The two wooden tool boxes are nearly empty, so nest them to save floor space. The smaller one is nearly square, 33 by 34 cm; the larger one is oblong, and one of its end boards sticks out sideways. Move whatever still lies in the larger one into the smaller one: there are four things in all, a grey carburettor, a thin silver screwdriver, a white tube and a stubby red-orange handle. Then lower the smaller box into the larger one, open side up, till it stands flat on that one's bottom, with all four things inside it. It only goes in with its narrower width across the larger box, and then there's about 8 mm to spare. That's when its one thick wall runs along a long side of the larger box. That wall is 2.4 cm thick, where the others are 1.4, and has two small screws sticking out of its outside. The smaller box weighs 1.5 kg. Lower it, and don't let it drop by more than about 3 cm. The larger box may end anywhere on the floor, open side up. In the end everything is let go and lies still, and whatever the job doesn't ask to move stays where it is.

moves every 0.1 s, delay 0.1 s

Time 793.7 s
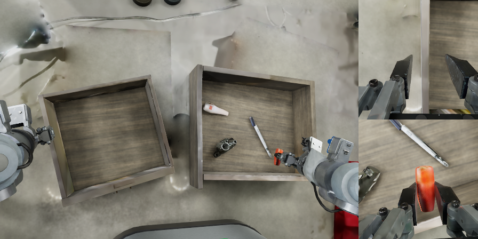C576 R624682244506598516595499469021e677583166 L446678260495598520597500526040e416565170

R463499502500491500490e493514521
R463500502500491500490
R463500502500491501490
R463500501500490501490e491513521
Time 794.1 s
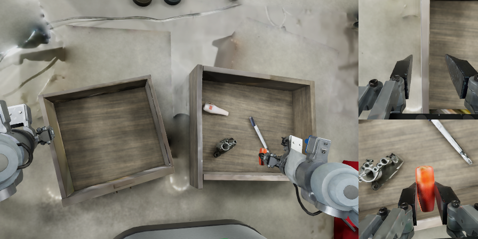C576 R609682244504599517598499481021e672591172 L446678260495598520597500526040e416565170

R464500502500490500490e492510526
R464500502500490500490
R464500501500490500490
R465501501500490500490e488511525
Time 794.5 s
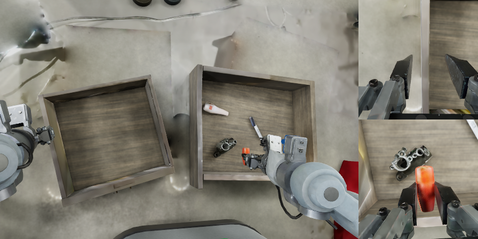C576 R594682245501599517600500495021e667597180 L446678260495598520597500526040e416565170

R465501501500490500490e489508530
R467500502500490499490
R465501501500490500490
R465501501500490500490e484508528
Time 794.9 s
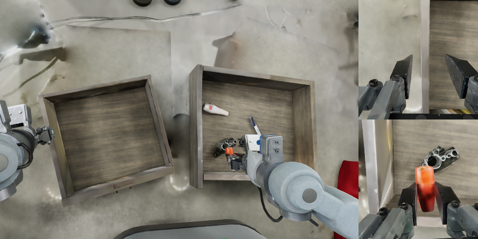C576 R579682245499599517600500509021e660602190 L446678260495598520597500526040e416565170

R466501502500490500490e485504534
R466500504501489500490
R466501502500490499490
R466502501500490499490e479504530
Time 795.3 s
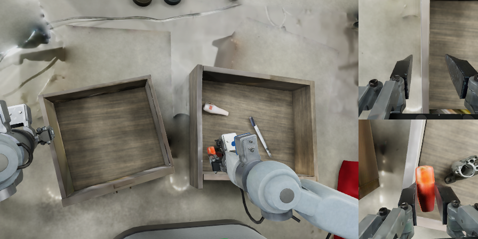C576 R565682246496598517597500524021e653605200 L446678260495598520597500526040e416565170

R466501501500490500490e481499535
R468501503500490499490
R466501503500491500490
R466502502500491500490e475499529
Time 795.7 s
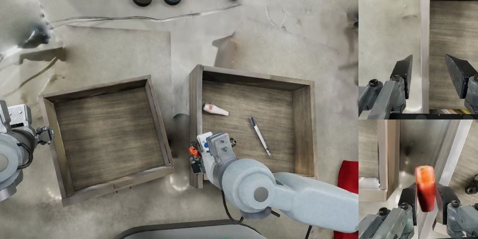C576 R550682246494599516593500537021e643607212 L446678260495598520597500526040e416565170

R467504502500491499490e476494533
R468504504501491499490
R468508503501492499490
R469512502500492499490e473494525
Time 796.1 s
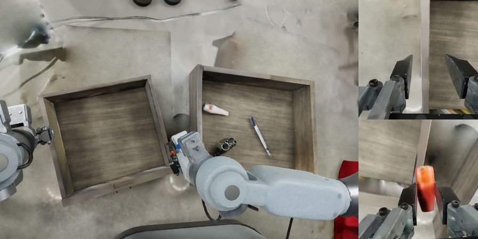C576 R535683246492598515587500549021e632607222 L446678260495598520597500526040e416565170

R471517502500492500490e474490528
R476520506501493499490
R479525503501494498490
R480528502500493499490e475492517
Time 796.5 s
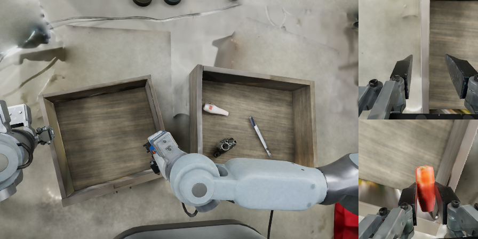C576 R522689247489598514582500558021e621605229 L446678260495598520597500526040e416565170

R486532501500494499490e479489520
R492533506501495498490
R497521503500497498490
R500519502500497499490
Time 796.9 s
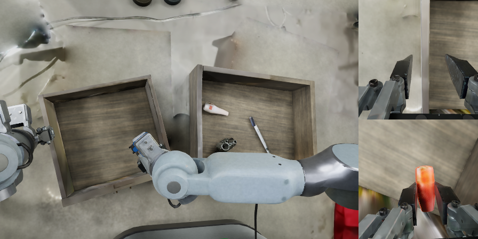C576 R515700247488598513577501564021e612603234 L446678260495598520597500526040e416565170

R498521501501497500490e488489514
R500522500500498499490e485487516
R501513504501497498490
R502511504
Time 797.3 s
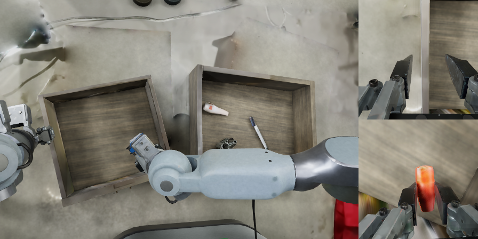C576 R514708247488598512574501567021e608600238 L446678260495598520597500526040e416565170

R500511501
R501511500e493496505
R501510499e493494506
R501508502
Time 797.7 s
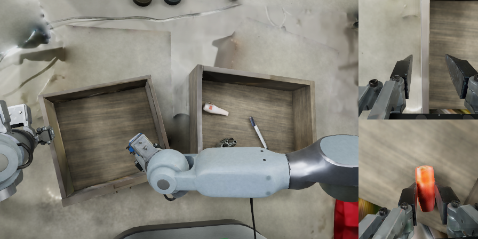C576 R514712247488599512574500567021e606600238 L446678260495598520597500526040e416565170

R501508502
R501508501
R500507500
R501504500500500500524
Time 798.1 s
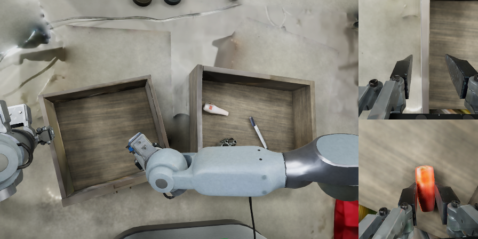C576 R514714247489599513574500568021e604599239 L446678260495598520597500526040e416565170

R500501500500500500524e498497503
R501501500500500500520e498497503
R500500501501499500506
hold
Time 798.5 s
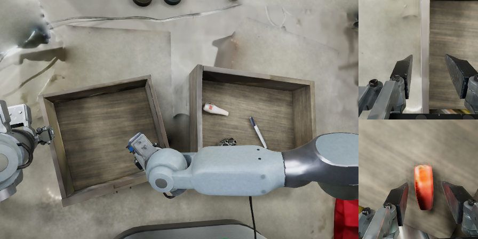C576 R514715247488598513574500568043e604599239 L446678260495598520597500526040e416565170

hold
hold
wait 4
R500484500
R501468499
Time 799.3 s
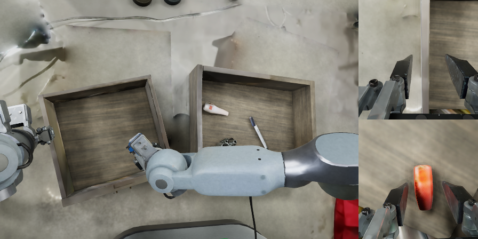C576 R514714247489598513573499568043e605598240 L446678260495598520597500526040e416565170

R499455501501498502500
R499449501502496503500
R506454505502495503500
R513462508502495503500
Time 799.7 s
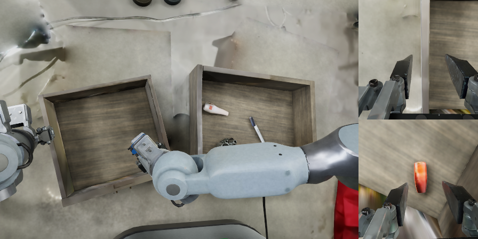C576 R515697247487598514571500570043e611592245 L446678260495598520597500526040e416565170

R523474513503495502505e528471517
R526481514502495502505e528468517
R531489517502495502505
R532494518503495502500
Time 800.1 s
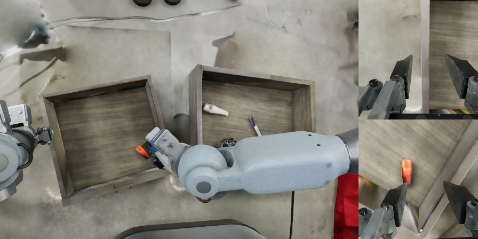C576 R524687252482597516566500575047e622582250 L446678260495598520597500526040e416565170

R533498516503495502500e528471507
R532499515502495502500e524467508
R534499519503494502500
R534500518503495502500
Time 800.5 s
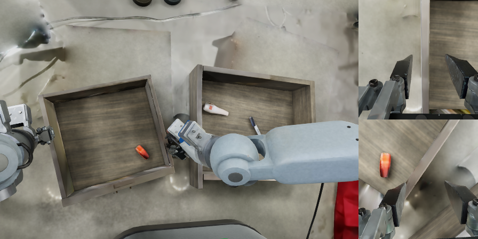C576 R536686259476595518560500580049e634571252 L446678260495598520597500526040e416565170

R534501516502496502505
R532500516502495502505e520472500
R533500518502495502505e518471500
R534500519502495502500
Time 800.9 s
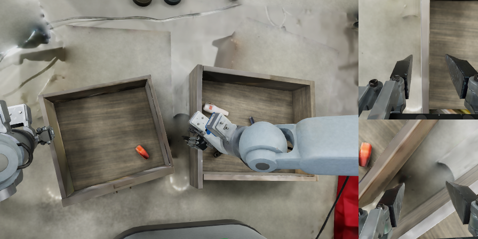C576 R548686266470594518553500585053e645562251 L446678260495598520597500526040e416565170

R536501519502496502500
R535501519502496502500
R534501519502496502500
R535501519502496502500
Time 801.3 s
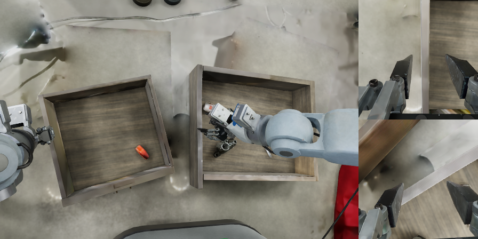C576 R560685272465592518546500589055e653554248 L446678260495598520597500526040e416565170

R535501519502496502500
R535501520502497502500
R534506520501497501505
R534511519501497501505
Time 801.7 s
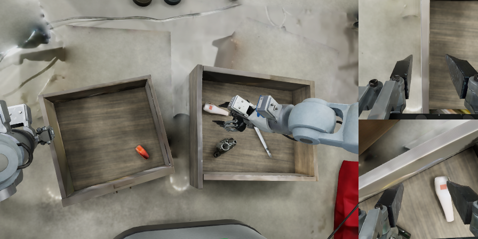C576 R573686279460590517540501592055e659550245 L446678260495598520597500526040e416565170

R526518516502498501505e506511493
R520522511501499500500e502516494
R512520505500499501500
R507511506
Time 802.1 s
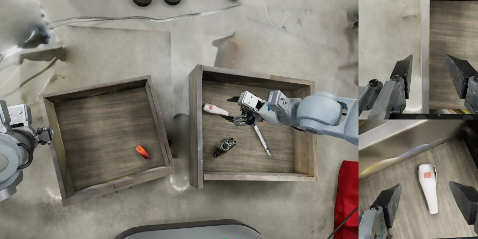C576 R581692284457589517537500593060e661553243 L446678260495598520597500526040e416565170

R504510503
R501511502
R502512501
R502510502500499500500
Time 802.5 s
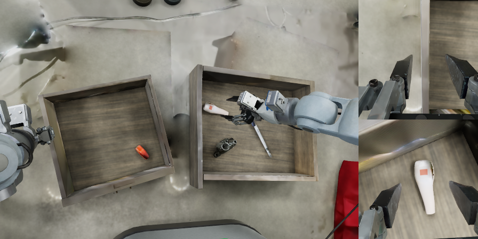C576 R582696285457589517536500593060e660556243 L446678260495598520597500526040e416565170

R501508501
R502508502
R502508501
R502508501
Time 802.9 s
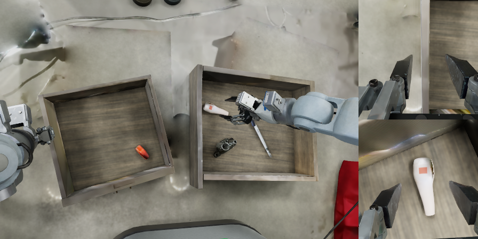C576 R583700285457589517536500593060e658558244 L446678260495598520597500526040e416565170

R501505501
hold
hold
hold
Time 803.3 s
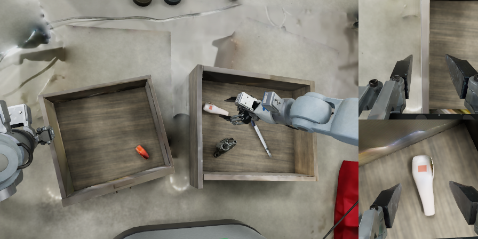C576 R583701285457589517536500593060e657560244 L446678260495598520597500526040e416565170

hold
R496507501500498500500
R492515501500497500500
R490522502500497500500
R490526502500497500500
R492522503
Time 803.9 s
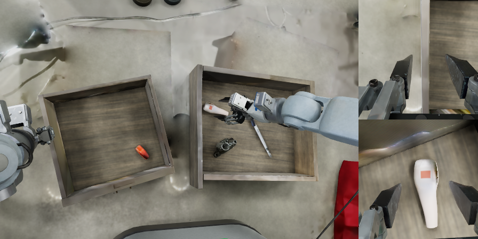C576 R579708286455588515531500595060e652564246 L446678260495598520597500526040e416565170

R494518503
R497513504
R497510502
R499505502500500500460
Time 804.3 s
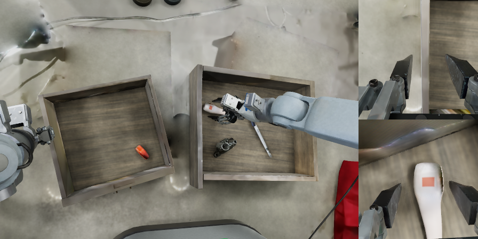C576 R576714287455588514530500595060e647570247 L446678260495598520597500526040e416565170

R500501501500500500460
R501500501500500500460e504502497
R501500500500500500464e504502497
R502500500500501500464
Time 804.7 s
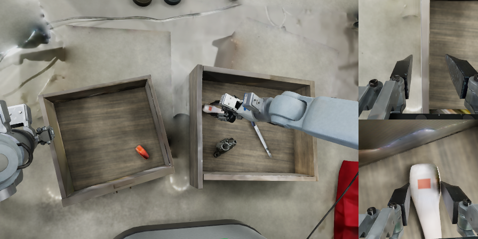C576 R575715287455588514530500595036e647571246 L446678260495598520597500526040e416565170

R502500500500501500464
R501486500
R501472500
R499457502
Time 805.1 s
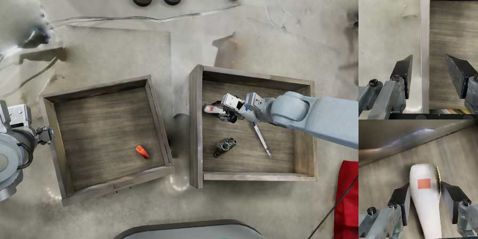C576 R576712287456588514531500595036e649568246 L446678260495598520597500526040e416565170

R497450500
R496468500
R496489500e508498495
R499499498e504504495
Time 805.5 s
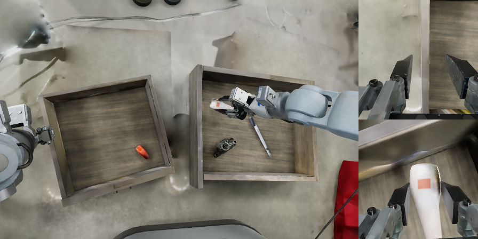C576 R576698287455588515531500595036e655559245 L446678260495598520597500526040e416565170

hold
R498499499
hold
hold
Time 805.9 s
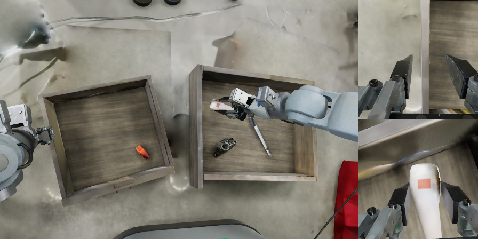C576 R576697287455588514531500595036e656559244 L446678260495598520597500526040e416565170

hold
hold
R499485499
R497470499
R486465499
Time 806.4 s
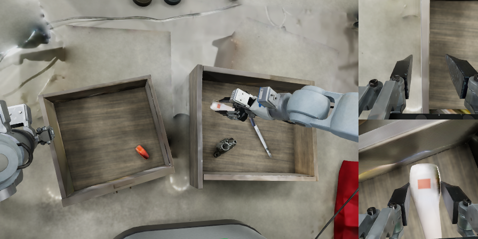C576 R576694286456589514531500595036e658558244 L446678260495598520597500526040e416565170

R476468495
R468477491
R466484491
R464491490e492511504
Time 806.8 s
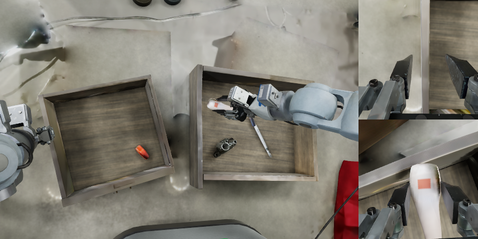C576 R568684284456589515531500595037e659553244 L446678260495598520597500526040e416565170

R463494491e490514505
R463498490
R462499489
R464499489
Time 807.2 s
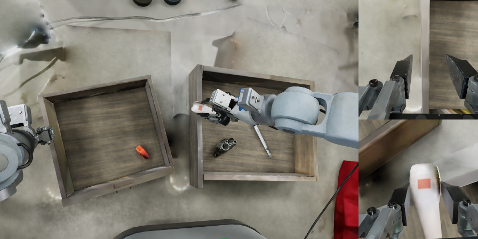C576 R554682281456588515531500595037e654557247 L446678260495598520597500526040e416565170

R464499489
R464499490
R464500490
R465500490
